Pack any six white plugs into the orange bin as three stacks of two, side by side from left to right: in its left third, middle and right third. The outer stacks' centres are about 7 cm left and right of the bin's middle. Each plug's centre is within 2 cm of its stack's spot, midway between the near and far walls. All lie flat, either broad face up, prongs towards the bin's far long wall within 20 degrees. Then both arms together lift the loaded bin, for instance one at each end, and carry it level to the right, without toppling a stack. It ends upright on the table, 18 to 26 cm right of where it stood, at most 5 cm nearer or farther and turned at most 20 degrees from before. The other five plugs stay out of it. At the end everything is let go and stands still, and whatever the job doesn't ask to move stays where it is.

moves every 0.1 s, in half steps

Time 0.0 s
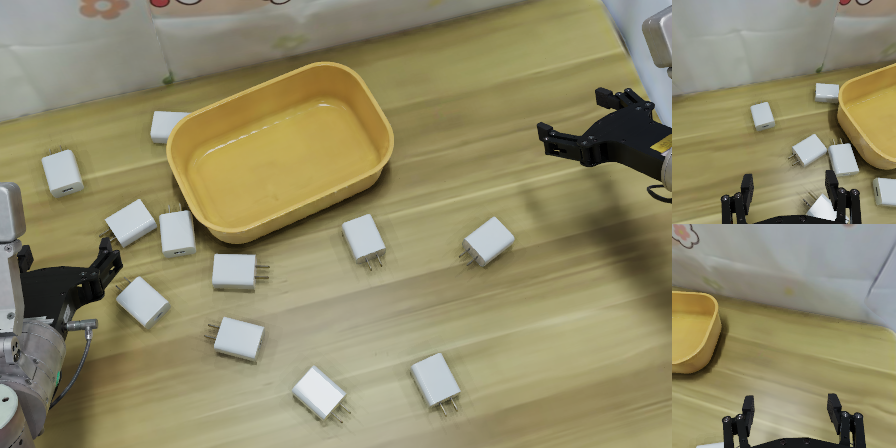C566 R564672360455556570584501553071e593667242 L436678325492558581599500510070e439669201

L507500518500506498500
L516498535502514498500
L525504567498528498500
L533514589492538497500
L523516589484544501500e391432611
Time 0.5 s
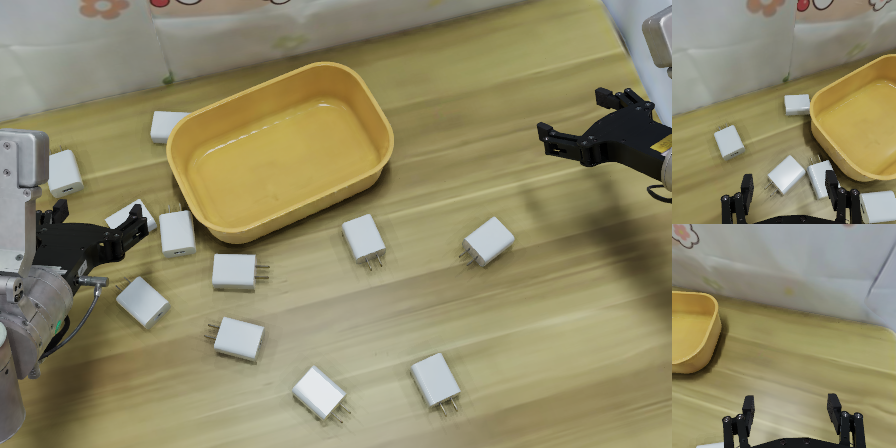C566 R564672360455556570584501553071e593667242 L444680339513561578599495486070e428663214

L519516578475548504500e391406621
L502516559467546514500
L500514547462544518500
L492512531461542526500
L486512520460542531500
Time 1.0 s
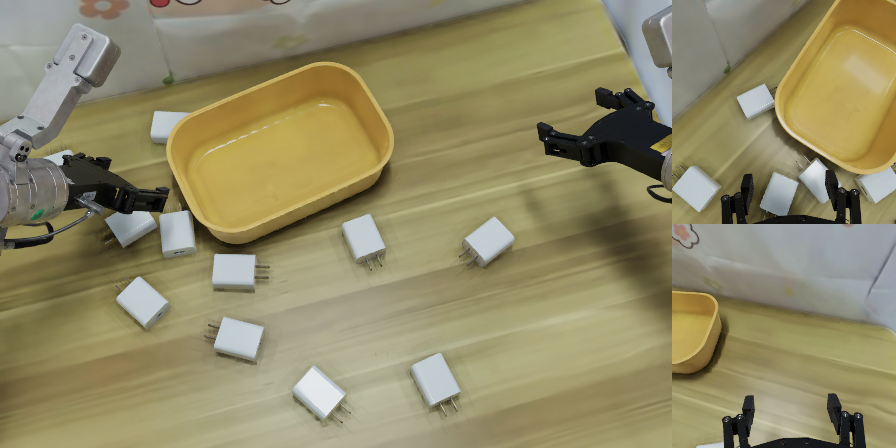C566 R564672360455556570584501553071e593667242 L448687349532585543585495448070e412637245

L484512509459540535488
L483510503460536540488
L483510493462534544491
L484512489465534547500e576406589
L484512487472528542500e575428568
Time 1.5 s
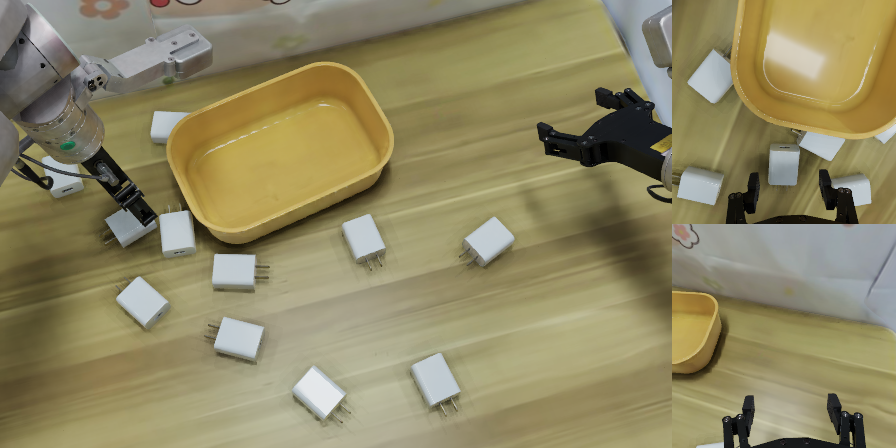C566 R564672360455556570584501553071e593667242 L446692346507600502565497424059e422613269

L480510488479522539500
L485512491485514526500
L495512495491510515500
L494506499497504508500
Le507488505
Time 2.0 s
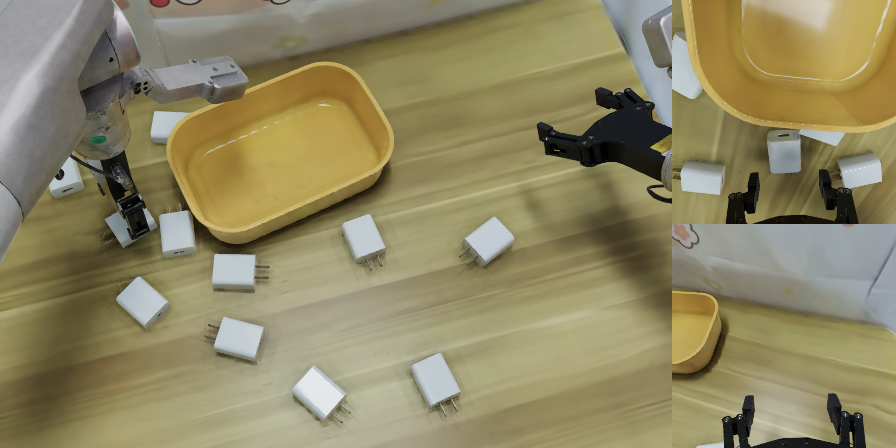C566 R564672360455556570584501553071e593667242 L444695344491599493558499418059e432608276

Le504488503
L493498503
hold
hold
hold
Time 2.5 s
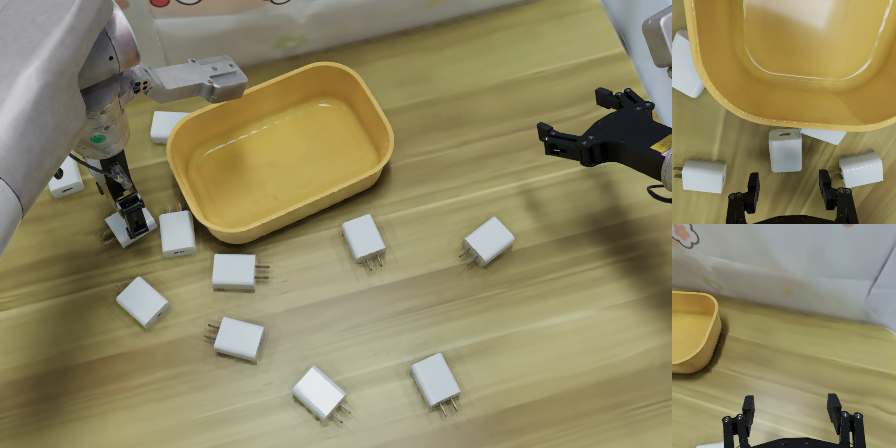C566 R564672360455556570584501553071e593667242 L443695344490599493558500418059e433607276

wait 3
L500516502500498500500
L497532504500496500500
L498548498
L497556495
L499544494
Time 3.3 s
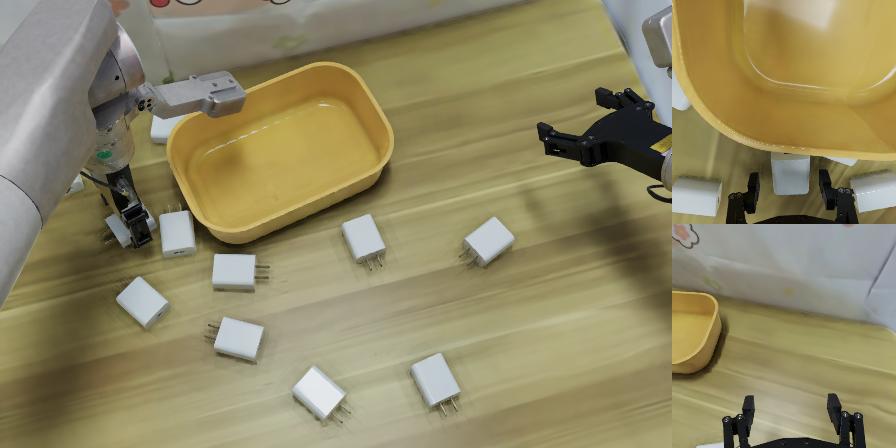C566 R564672360455556570584501553071e593667242 L442704344490599493559500419059e435612277

L501528496e509502504
L500512500500498498460e507490505
L492500501500500502460
L494498501500500502460
L500498500500500500465
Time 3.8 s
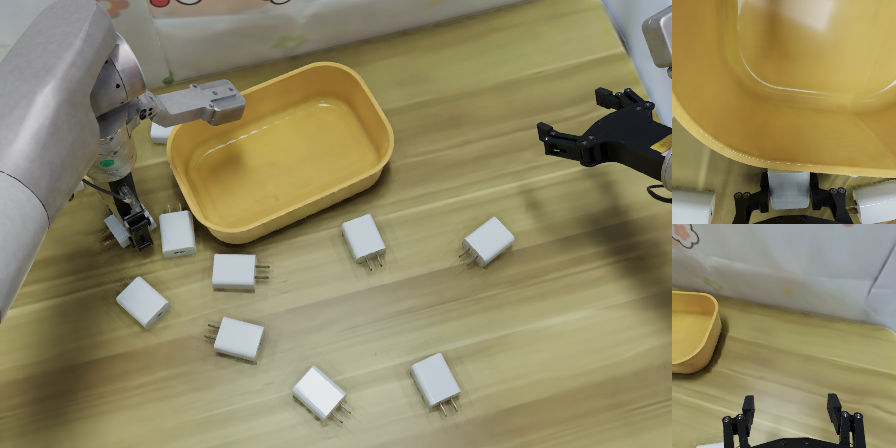C566 R564672360455556570584501553071e593667242 L442706344490599492559500419036e436612277

L500500500500500500465
L500500500500500500465
hold
L500476500
L500452500
L511426508502522500490
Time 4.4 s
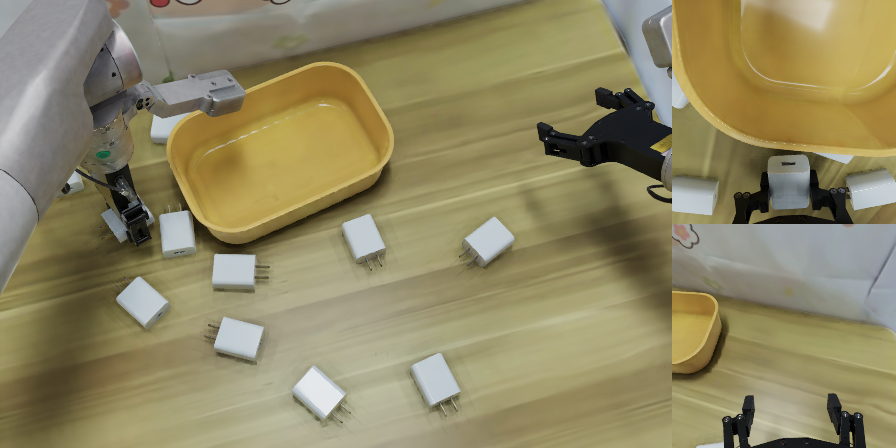C566 R564672360455556570584501553071e593667242 L443700344491599493557499418036e435608277

L522414512502542500490
L532424516500554500490
L531442518500558502490e517442505
L538460517502560502490e523450506
L535466518502562502490
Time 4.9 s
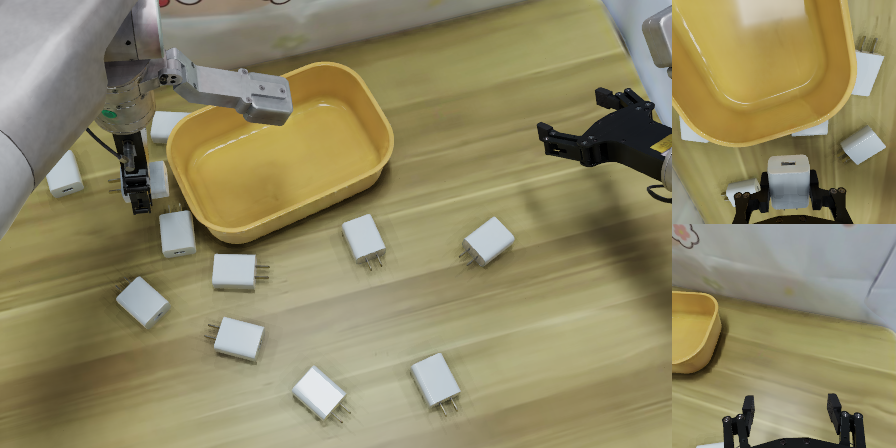C566 R564672360455556570584501553071e593667242 L451685348488599499510500401036e437595278

L538474517500564500490
L538480517500564500490
L540484515500564502490
L540488515502562502490e525480507
L542494516500562500490e525482507
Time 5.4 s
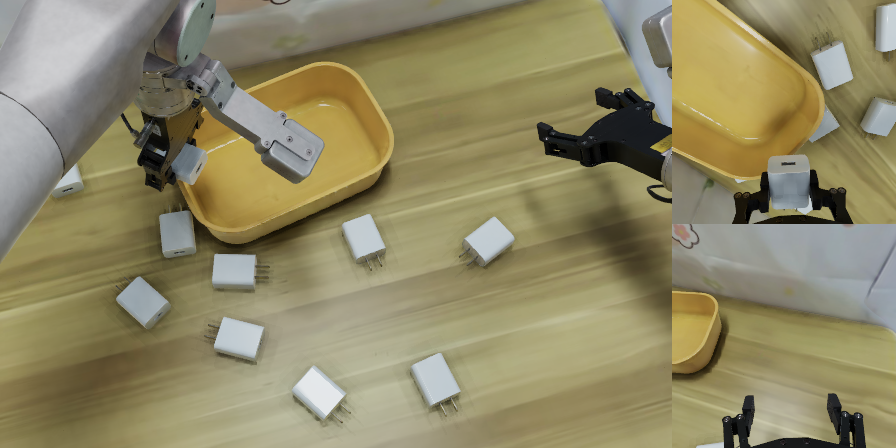C566 R564672360455556570584501553071e593667242 L462681352490599505453500412036e441591279

L538496517500564502490
L537504519502562500490
L538510517500560500490
L532520514500552500490
L528526511500544500490
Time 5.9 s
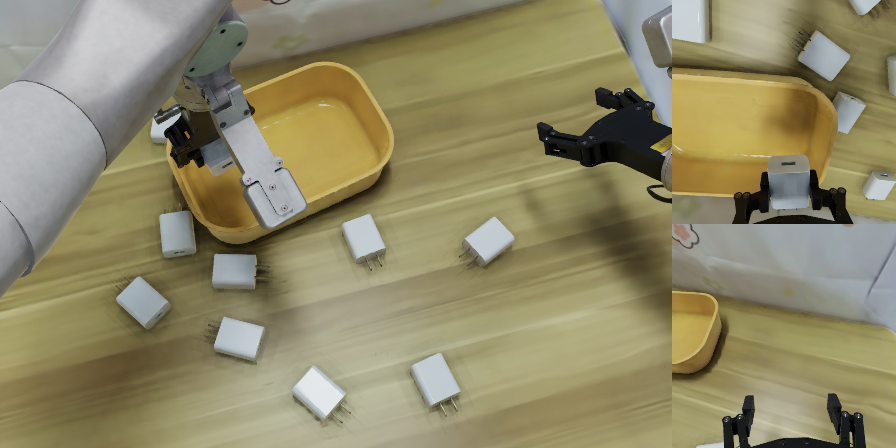C566 R564672360455556570584501553071e593667242 L471683357494599511415500448036e446592280

L515528505498526500490
L510528502500512500490
L502518500
L502508498e498512502
Le498510502
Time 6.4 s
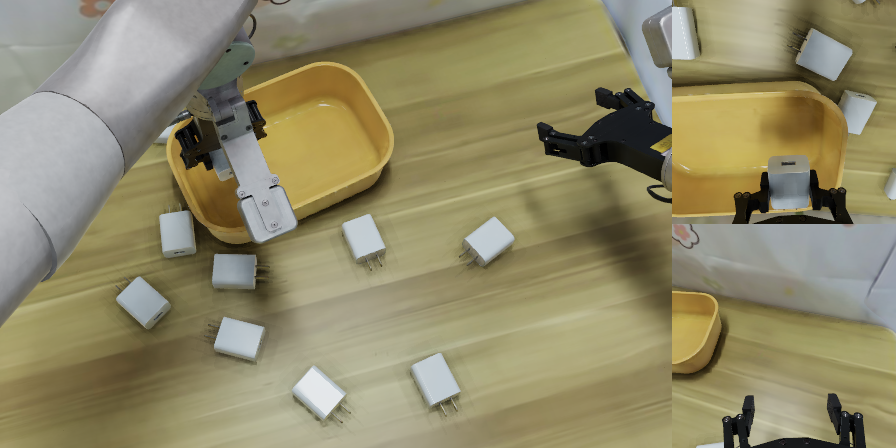C566 R564672360455556570584501553071e593667242 L472687357495599511410500456036e448595281

hold
hold
hold
L496518497500498500490
L496536497
L499560496498498500490
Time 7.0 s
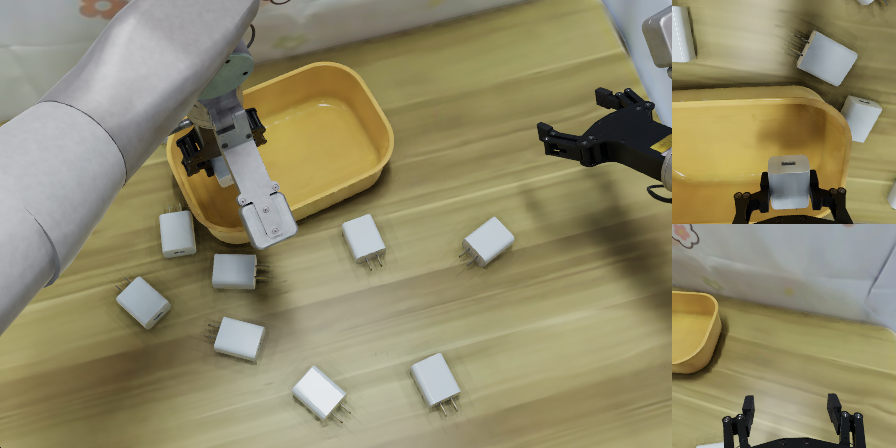C566 R564672360455556570584501553071e593667242 L472692357495599511411501455036e448598281

L501572496
L503568496
L501554496e508548499
L502534498e502538498
L507524495
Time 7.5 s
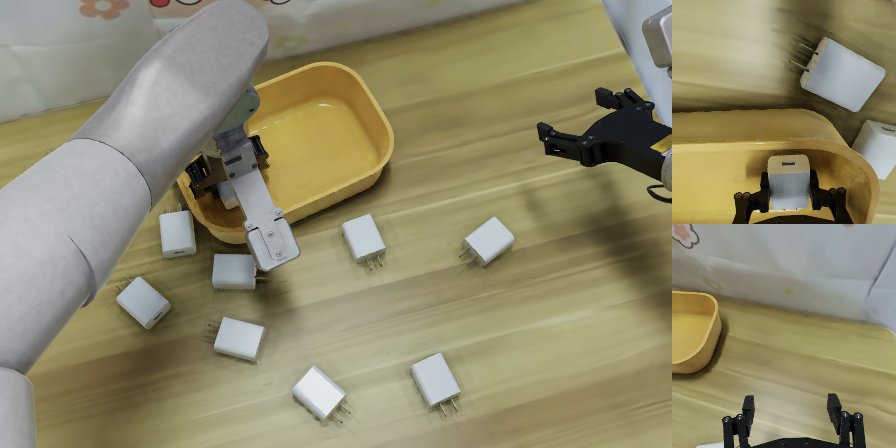C566 R564672360455556570584501553071e593667242 L472705357494599511411500455036e450607282

L502510498
L502504498
L504502501500500500514
L504502501500500500510
L504500501500500500508
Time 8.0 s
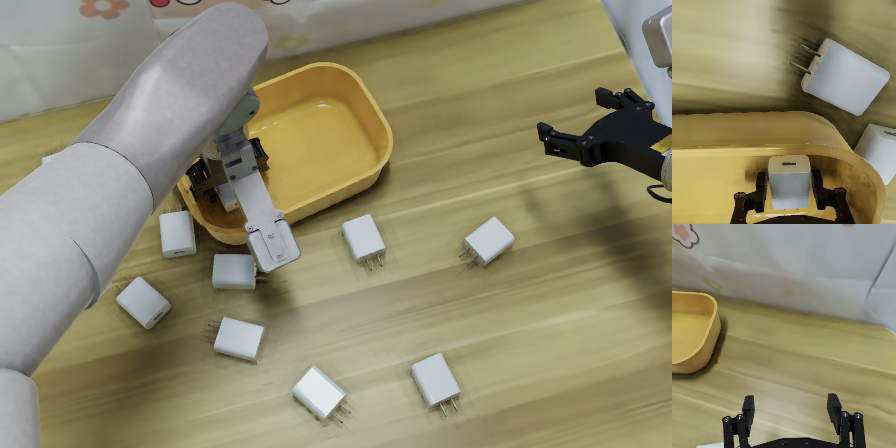C566 R564672360455556570584501553071e593667242 L472706357495599511411500454044e450608282

hold
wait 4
L500478500
L500456500
L487412504502500500500
L473380503504502501500
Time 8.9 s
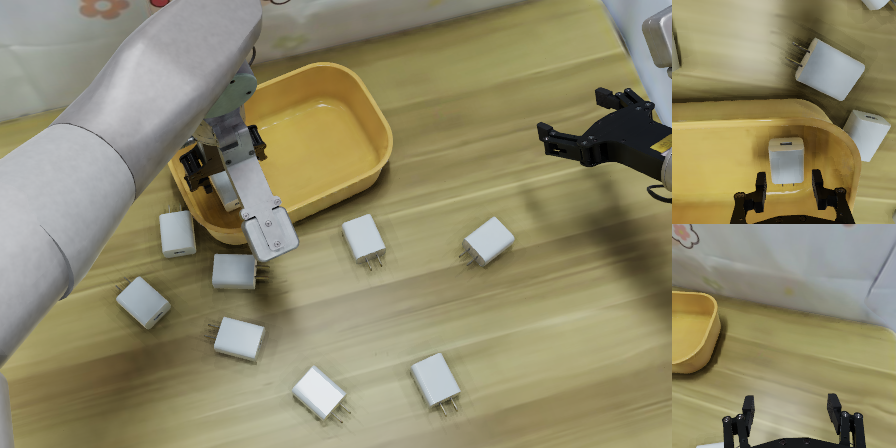C566 R564672360455556570584501553071e593667242 L471694356494599510411499455045e446602281

L429392510511504504500
L395422510515506507500
L371466503515506507500
L367492503515506507500
L368522499513506506513e426514460
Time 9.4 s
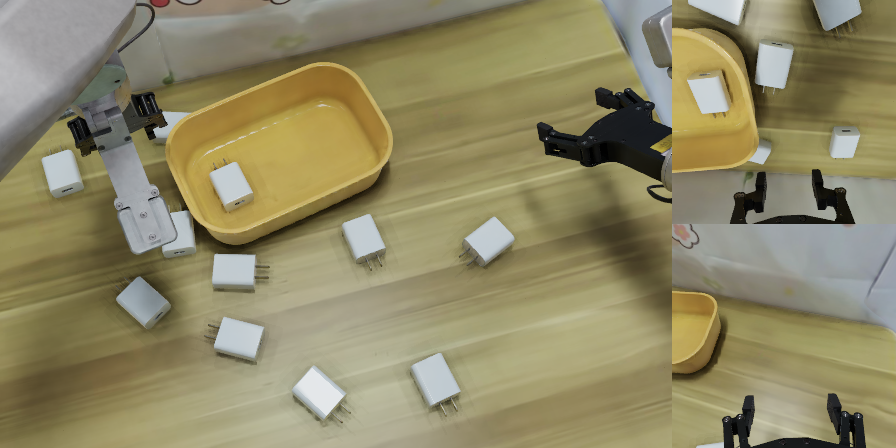C566 R564672360455556570584501553071e593667242 L443682359489596524408500460047e428591273

L374536500513506506513e434528462
L401556495510504502509
L424562493506502501500
L456552494
L476538496
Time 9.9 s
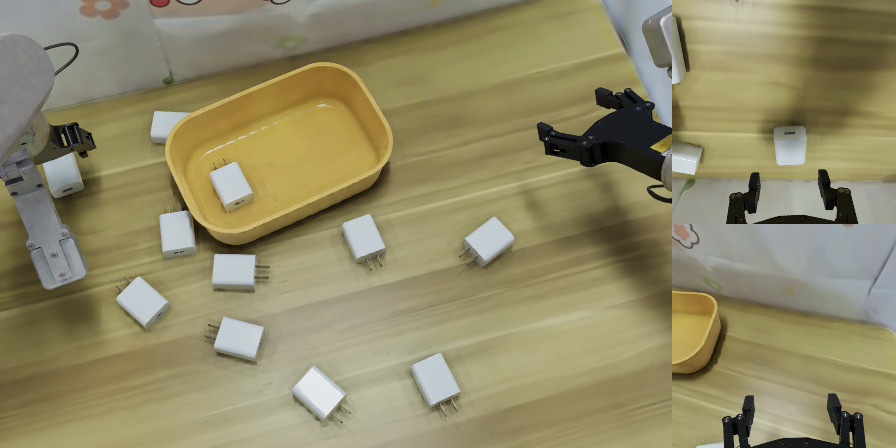C566 R564672360455556570584501553071e593667242 L423693359487594531407500463057e419598268

L494518499
L498508500
hold
hold
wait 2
L497516504
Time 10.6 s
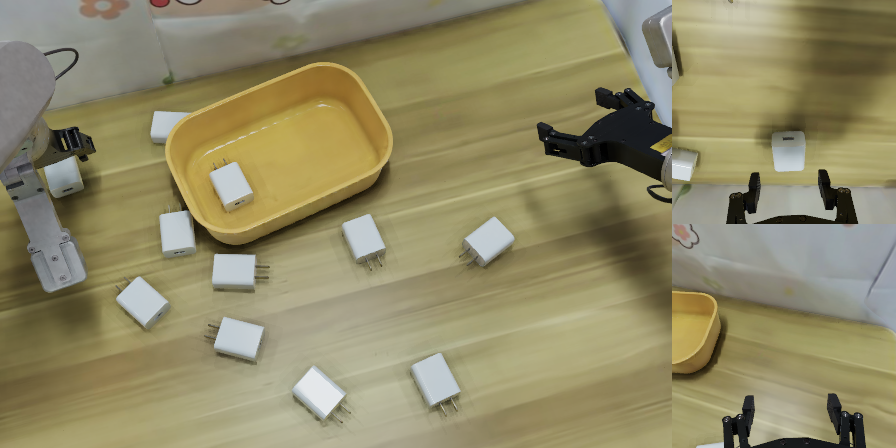C566 R564672360455556570584501553071e593667242 L423695359488594531407500463057e420600268

L494532509502496500500
L492548511
L494554513
L494542509
L495528505
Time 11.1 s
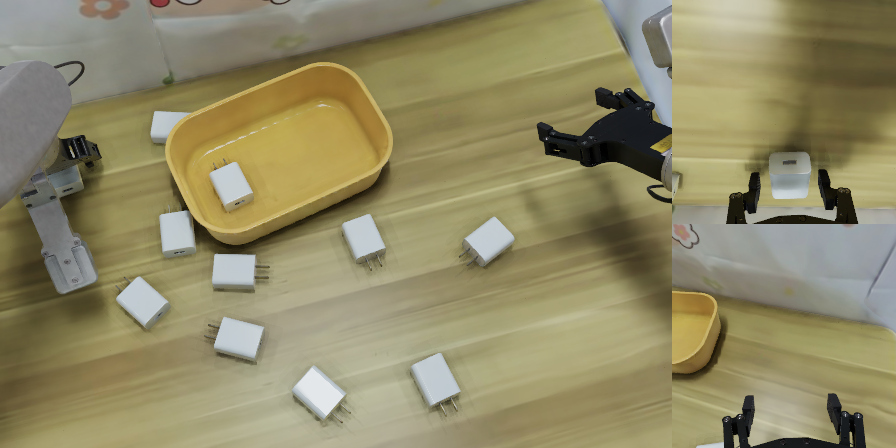C566 R564672360455556570584501553071e593667242 L421705362487594532408500461057e424606271

L497512504498500500460
L500504500498500500460
L500500500500500500460
L500500498500500500465
L500500498500500500465
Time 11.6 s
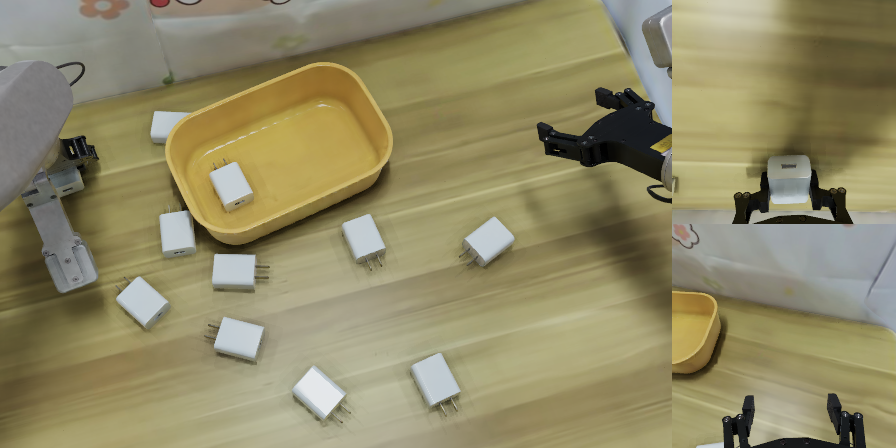C566 R564672360455556570584501553071e593667242 L421706363487594532408500462036e425607272

L500500498500500500465
hold
L500478500
L502454500
L540420505
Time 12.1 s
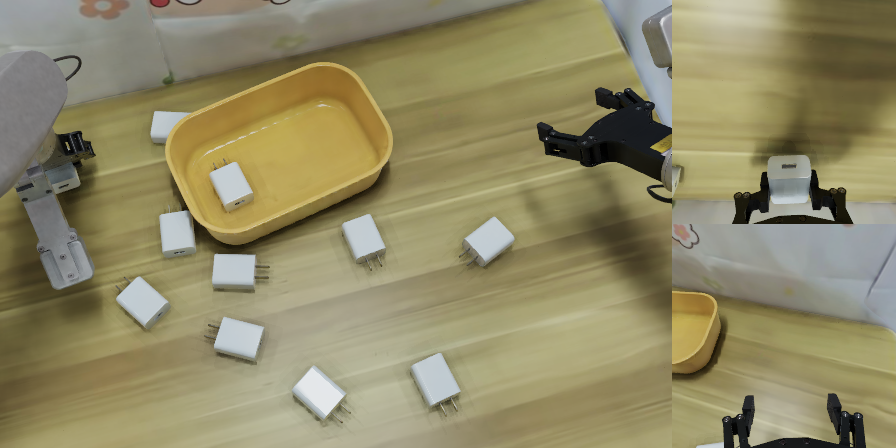C566 R564672360455556570584501553071e593667242 L422701362486594531408499461036e425604272

L578402508
L620416511
L636438512502504498490
L651464507500506498490
L651474509
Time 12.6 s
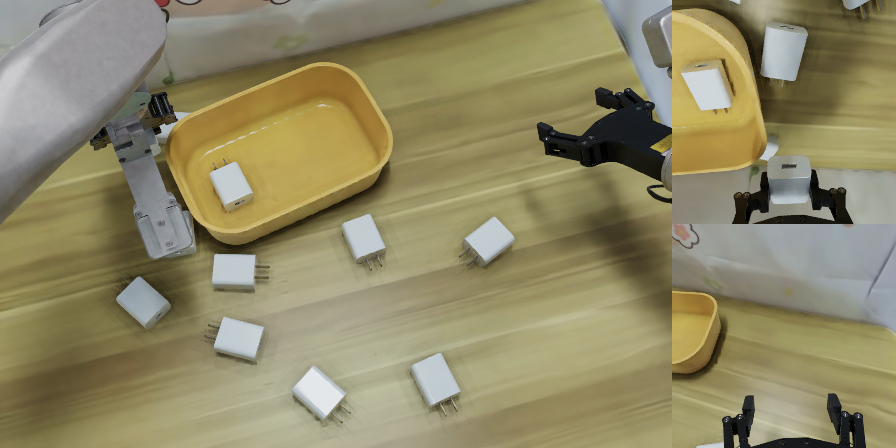C566 R564672360455556570584501553071e593667242 L451685363487594531408500461036e431596275

L651488507500506500490
L651496507e576522532
L629506505e570528527
L613514504
L571516502
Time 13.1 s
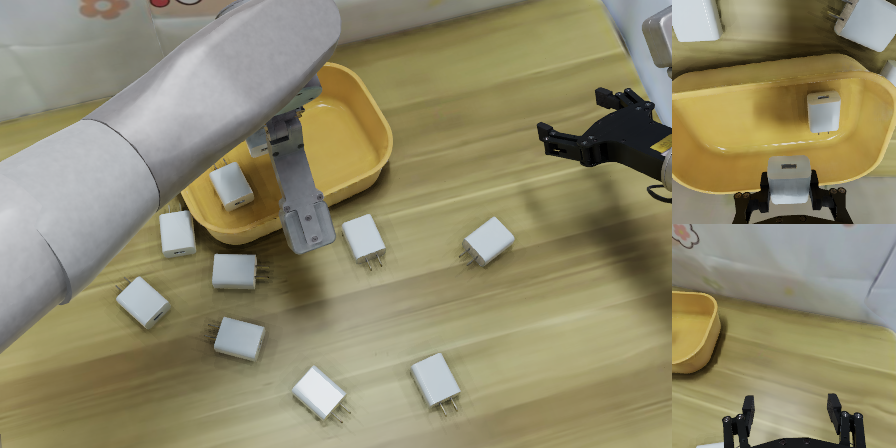C566 R564672360455556570584501553071e593667242 L483686364487594531407500464036e448599282

L542516501
L514510502
L506504501
hold
hold
L498518500
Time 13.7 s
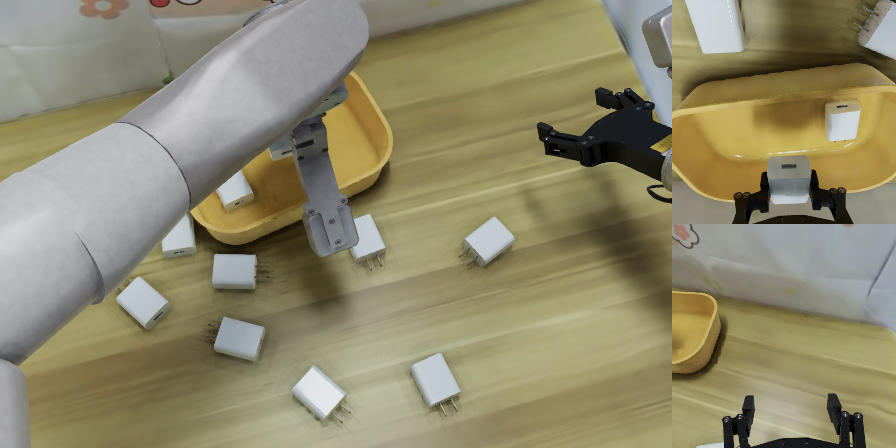C566 R564672360455556570584501553071e593667242 L486688365488594531407500463036e451602282

L496536497502498500490
L499558496
L501572496500498500490
L501566496
L501554496
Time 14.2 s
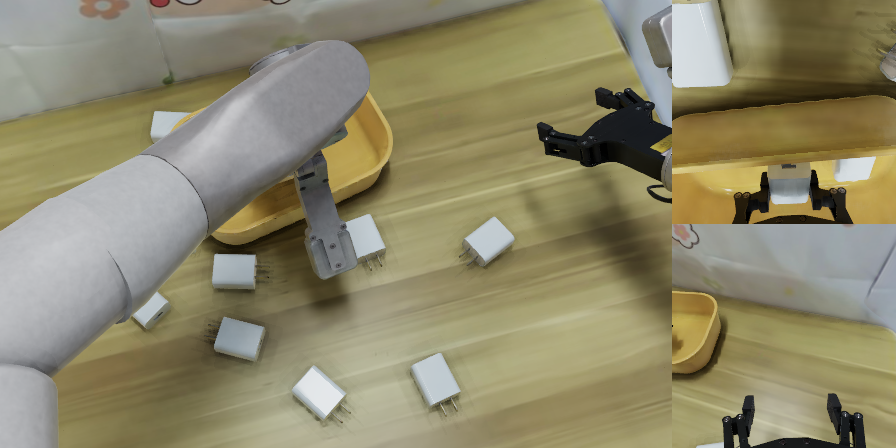C566 R564672360455556570584501553071e593667242 L486702364487594532407500462036e454609282

L500534500e507534497
L500522500e503530496
L504510499
L500504500
L500502500498500500514
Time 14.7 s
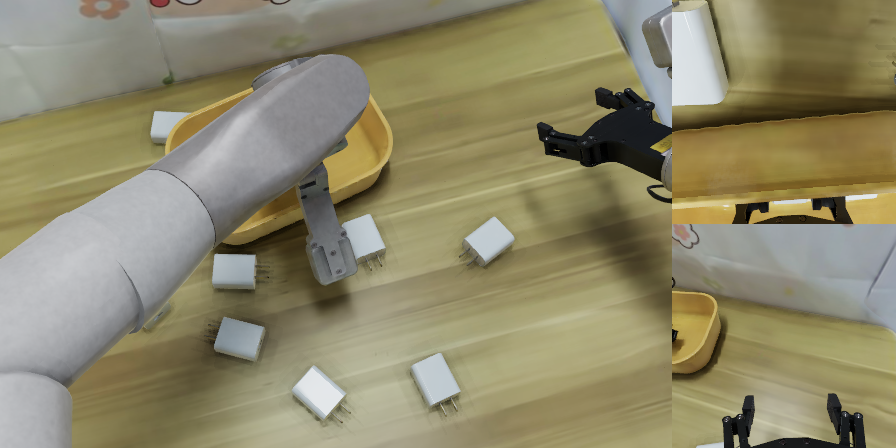C566 R564672360455556570584501553071e593667242 L486705364487594532408500462036e454613282

L500502498498500500510
L500502498500500500508
hold
hold
hold
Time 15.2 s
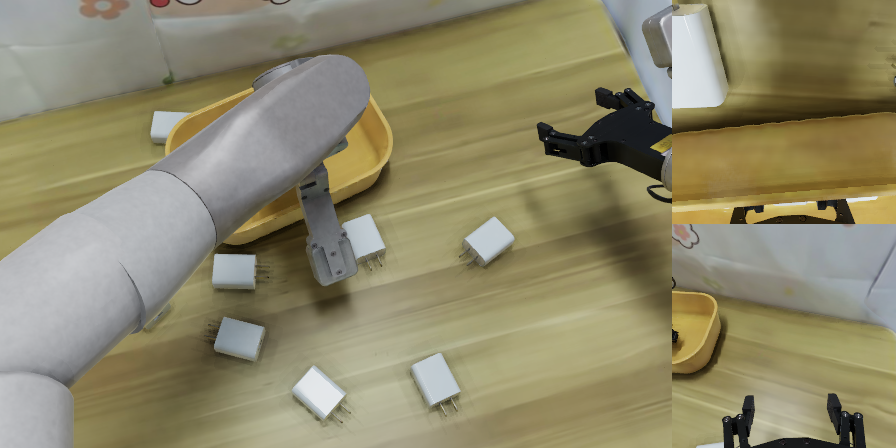C566 R564672360455556570584501553071e593667242 L486706364487594531407500462045e454613282

hold
R481500491498494500500 L500478502500498498500
R463498481498490500500 L500456500
R425502464496478497500 L496442499509478485500
R399506450492470497500 L492444497513460472500
R392510442493464495500 L483454491513454470500
